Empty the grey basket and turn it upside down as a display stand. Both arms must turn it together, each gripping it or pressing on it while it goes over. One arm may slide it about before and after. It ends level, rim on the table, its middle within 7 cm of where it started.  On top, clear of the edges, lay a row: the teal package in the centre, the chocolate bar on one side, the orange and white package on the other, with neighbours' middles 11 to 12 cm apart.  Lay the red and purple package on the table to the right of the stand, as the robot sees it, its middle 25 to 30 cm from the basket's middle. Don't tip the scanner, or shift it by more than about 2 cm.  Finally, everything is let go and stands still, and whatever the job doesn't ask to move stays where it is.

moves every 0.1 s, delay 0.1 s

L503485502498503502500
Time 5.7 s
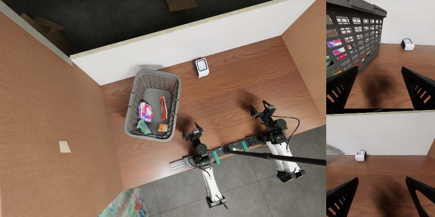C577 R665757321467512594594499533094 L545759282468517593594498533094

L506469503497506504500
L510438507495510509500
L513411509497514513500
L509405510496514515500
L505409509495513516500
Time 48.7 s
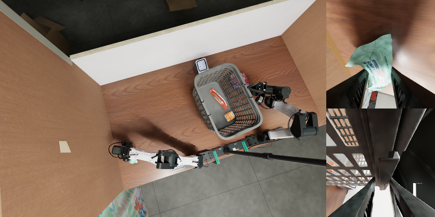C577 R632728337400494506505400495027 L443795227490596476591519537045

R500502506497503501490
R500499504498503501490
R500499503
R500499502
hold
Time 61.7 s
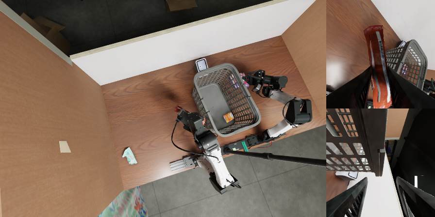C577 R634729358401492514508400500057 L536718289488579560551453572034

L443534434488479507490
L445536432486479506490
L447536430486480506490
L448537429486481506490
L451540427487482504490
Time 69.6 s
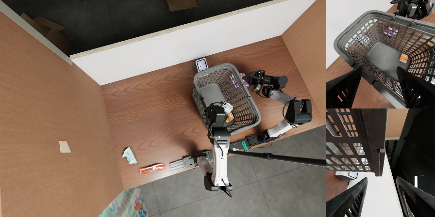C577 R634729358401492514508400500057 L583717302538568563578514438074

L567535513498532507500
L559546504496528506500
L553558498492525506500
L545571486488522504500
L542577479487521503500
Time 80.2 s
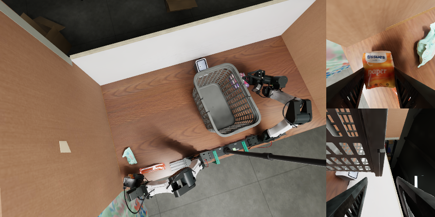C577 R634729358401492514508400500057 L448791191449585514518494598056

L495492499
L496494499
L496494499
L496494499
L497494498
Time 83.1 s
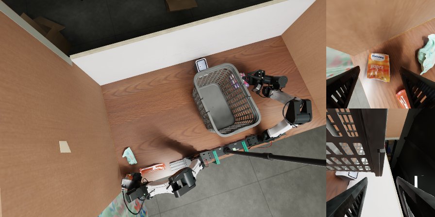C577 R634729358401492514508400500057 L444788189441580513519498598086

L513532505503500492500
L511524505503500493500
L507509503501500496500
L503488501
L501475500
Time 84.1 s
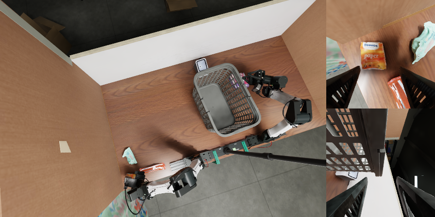C577 R634729358401492514508400500057 L450787193449584518519491598083

L512442574505526522500
L517454592507534525500
L518457599508538527500
L524460600509540528494
L529462598509540529495
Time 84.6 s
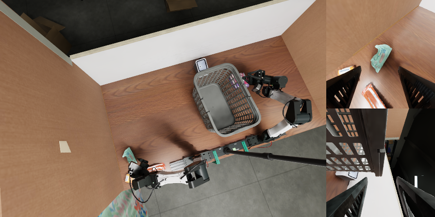C577 R634729358401492514508400500057 L454770222437564543554497584079

L536463594508540529495
L541465589508540528500
L546465584508540529500
L549466580507540530500
L554466574507539530495
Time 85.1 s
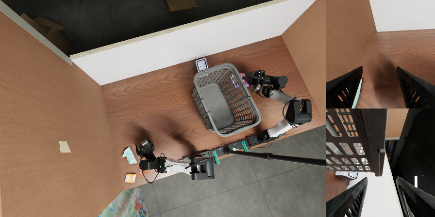C577 R634729358401492514508400500057 L465760259448535578585520548073

L557467570507538530495
L561467564508537530495
L563469560508537531500
L565471555509536531500
L566474551509534531500
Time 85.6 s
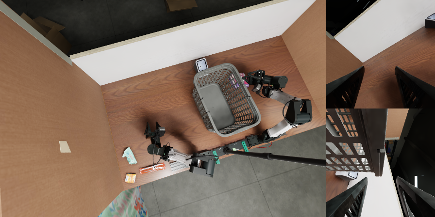C577 R634729358401492514508400500057 L486748287483510598583556509066

L568480547510533529494
L568484544510532529494
L569486542512530528495
L569483540514529530500
L570481538516528529500
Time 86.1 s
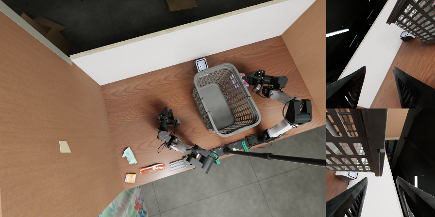C577 R634729358401492514508400500057 L514739308527495596549587491059

L569477537519528530500
L569477538519525527500
L567481539518522523500
L552484534514514517500
L535488529510507511500
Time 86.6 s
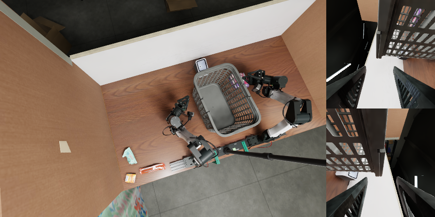C577 R634729358401492514508400500057 L545733324564492576515599498059

L515489519508501507500
L502489513507497505500
L497491509504496503500
L496491508503497502500
L497489507504497502500
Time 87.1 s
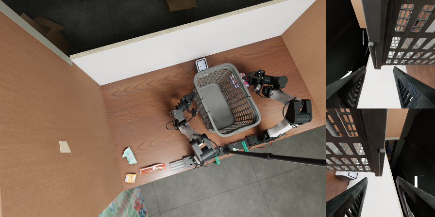C577 R634729358401492514508400500057 L551733328569493572509600501059

L498488506504498502500
L498491505503498501500
L499494503
L499497501
L500498500
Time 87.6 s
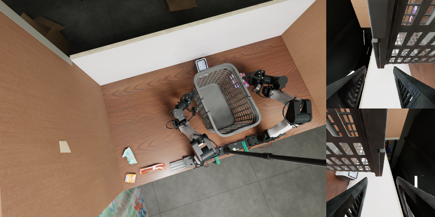C577 R634729358401492514508400500057 L551731330567492573507600504059

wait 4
R493501501500499500500
R487502502500498500500
R481504503500496500500 L505500503500502500500
R479504506501495500500 L510501507500504500500
R481504507501496500500 L513502510499505500500
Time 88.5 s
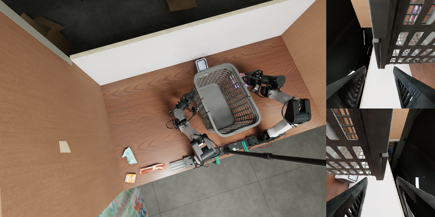C577 R630730358401493510508400501057 L552730330568491573507600505059

R483502506 L513507511498505499500
R486499505 L509510510498503499500
R489498505 L506510509497501499500
R493498505502501500484 L502508506498500499482
R496498505502501500484 L499506504499499499482
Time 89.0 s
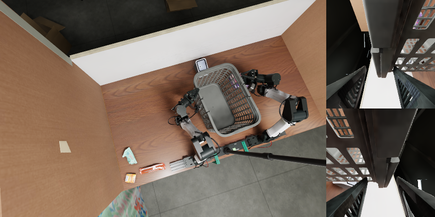C577 R624732358400493506507400502053 L557730334572492569507600505054

R498497504503501501492 L498506503499499499492
R498496504 L498506503
R498497504 L498506502
R498498504 L498506502
R498499503500500500460 L498506502498499499460
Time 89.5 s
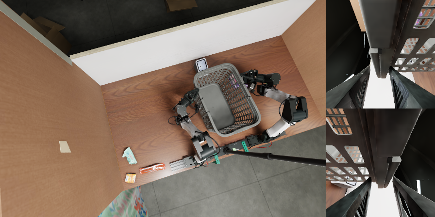C577 R624731359400493507507400500042 L557730334572491569507600505042

R499499502500500500460 L499505501498500499460
R500501501500500500476 L499504500499500500477
R500501500500500500476 L499504500499500500476
R500501501500500500476 L499503500499500500476
R502499503500502500490 L500501507499502500490
R504497505500504501490 L501499513499504500490
R506499507500506501490 L502501518499505500490
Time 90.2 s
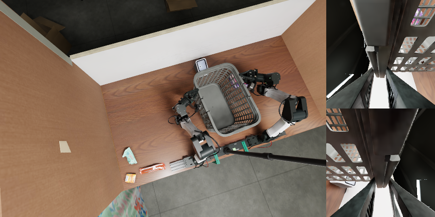C577 R624731360401493508507400500025 L556730335572492569507600505024

R508501508500507501490 L504504519499506500490
R507501506500506501490 L504505513499504499490
R505501503500504500490 L505505507
R504501501500503500490 L505504502
R503501501500503500490 L505504502
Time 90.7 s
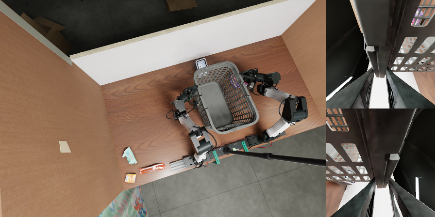C577 R624731362401492511508400500024 L556730340575492566507600504024

R503501500500503500490 L505504502
R504501501500503500490 L505504502
R503501500 L505504502
R503501500 L505504501
R503501500 L505504501
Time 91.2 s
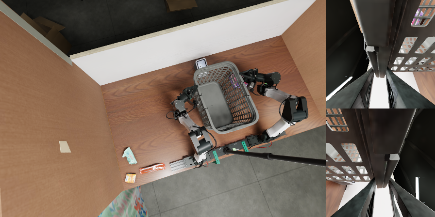C577 R624731362401492512508400500024 L556730340575491566508600504024

R502501500 L504504501
R502501500 L504504500
R502501500 L504504500
L504504500
L504504500
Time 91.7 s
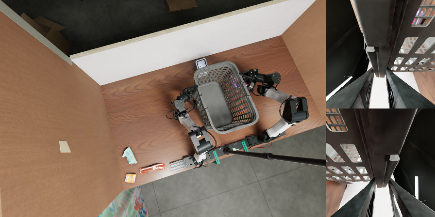C577 R625731362401492513508400500024 L556730341575491566508600504024

L504504500
L504504500
L504504500
L504504499
L503504499
L503504499
L503504499
R498488499498500499490 L504491499498502500490
R497475498496500499490 L506478499495502499490
R495464497493499498490 L507467498492502498490
R492455495490497498490 L508457494490502497490
R491456493489496498490 L506458491489502497490
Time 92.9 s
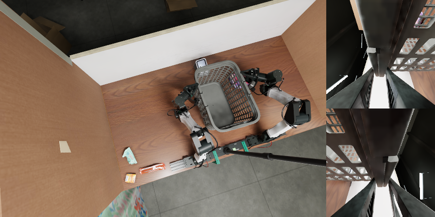C577 R626730364402497518504401509024 L557730344574496567510599494024

R491458492490496499490 L504460490490502497490
R491460492489496499490 L503462489490501496490
R491461492487497498490 L503463489488501495490
R491461491483497497490 L503463489484501494490
R491460492481497497490 L503462489482501494490
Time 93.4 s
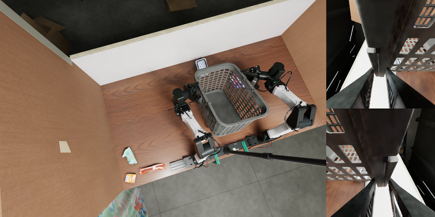C577 R627730364402511517496408538024 L558730344575510566518592465024

R491460492482497497490 L503462490482501494490
R491463493482497497490 L503467491483501493490
R490476495481498497490 L502480493482501492490
R490489498479498497490 L502493495480501492490
R489501499477498496490 L501503496478500491490
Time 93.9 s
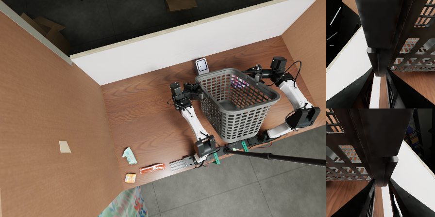C577 R627728361404526511488428568024 L558727341576525559526572435024

R489504500477498496490 L501507495477500491490
R489508498477498497490 L501511494478500491490
R489512497477498497490 L501514492478499491490
R490518491476499498490 L503519487478499489490
R492522486475499499490 L504522482477498488490
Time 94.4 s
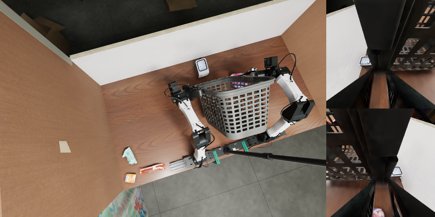C577 R628741359408539499481459589024 L559741340580539547530541414024

R493528482473500500490 L505526478477498487490
R494536479471500500490 L506533475474497485490
R494539478468501501490 L506536475473496483490
R494536478468502502490 L506533475473494481490
R494516477468504504490 L506513474474493480490
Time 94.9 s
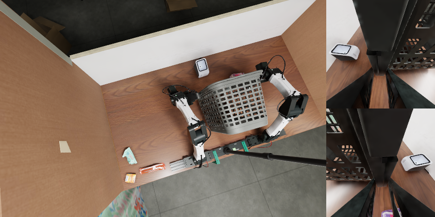C577 R631760352412546486479490597024 L562761332583545532532509406024

R494498476467505505490 L506493474474491480490
R493485477467507506490 L505480476474489479490
R492481479468510508490 L505476479475486478490
R491482480467512508490 L504477480474484478490
R491480480465514508490 L504475481472482477490
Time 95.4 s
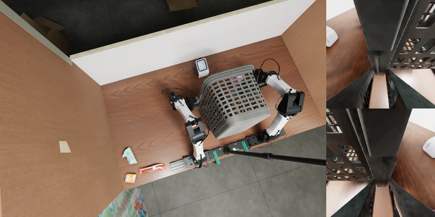C577 R634768340416546472480522595024 L565769320588545518531477408024

R491478481464516507490 L504474481472480477490
R491478483465518507490 L503474482472479478490
R491477485466519506490 L504474482472478479490
R491477486466521505490 L504474482472478480490
R491480486465521504490 L504476484470477481490
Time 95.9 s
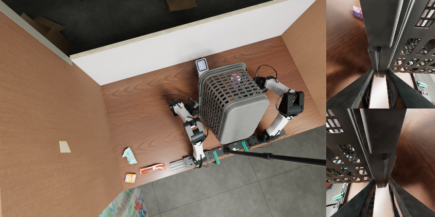C577 R638773327416541464490553584024 L568774308591539512534446423024

R491482486466521503490 L503478486471476482490
R490484488466520502490 L502480488470476483490
R490487489466519501490 L502482490470476484490
R490491490463519499490 L501486492466476485490
R490494489460518497490 L501489493464477485490
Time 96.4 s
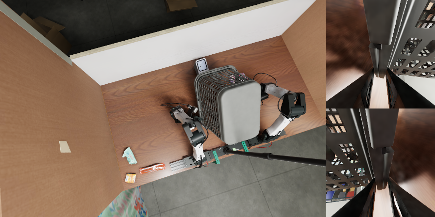C577 R641778316416538461508580560024 L572779295593535508534419453024

R490497492461517496490 L501490495464478486490
R490501493461516495490 L501494496465480486490
R490502494464514495490 L501495499468481487490
R490501495467512496490 L501495501472482488490
R490498499474511498490 L499492506478483489490
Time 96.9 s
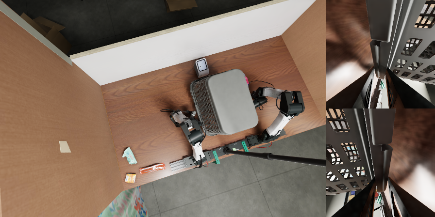C577 R644782307417532455525594522023 L574784285595531500531405497024

R490497501479510499490 L497491509484484491490
R490496505485509501490 L495491513490485493490
R490497508490508502490 L493492515494485494490
R489496511495508503490 L493490517499486495490
R488494512498507504490 L494489518502486496490
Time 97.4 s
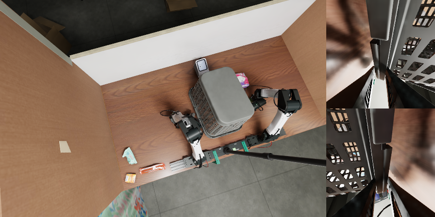C577 R645784304417527451532595498023 L575785282596527496527406520023

R488494512499507504490 L494489518503486496490
R488494512499507504490 L494489518503486496490
R488494512499507504490 L494489518503486495490
R488494512499507504490 L494489518503486495490
R488494512499507504490 L494490518503487496490
R489494512499507504490 L495490518503487496490
R491494512499507504490 L497490517503488496490
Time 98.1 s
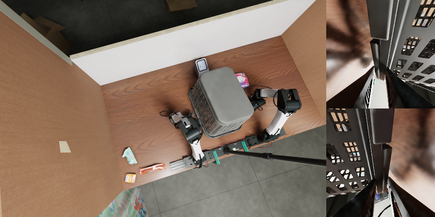C577 R644785304417527451532595498023 L574786282596527497527406521023

R493494511499507504490 L498490517502489496490
R494494510499507504490 L499490516502489496490
R495494509499507504490 L500490515502490496490
R496495508499506504490 L500490515502491496490
R496495506500505503490 L501492513502492496490
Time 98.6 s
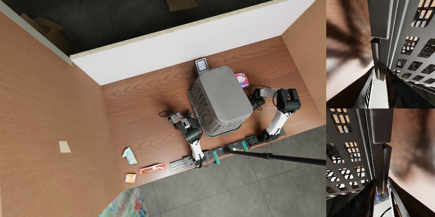C577 R643784305416526452532595497023 L573785283596527500526406521023

R497496505500504503490 L502493512503493496490
R497496503500503502490 L503494509502495497490
R498497502 L503495507502497497490
L504496505502499498490
L504497504
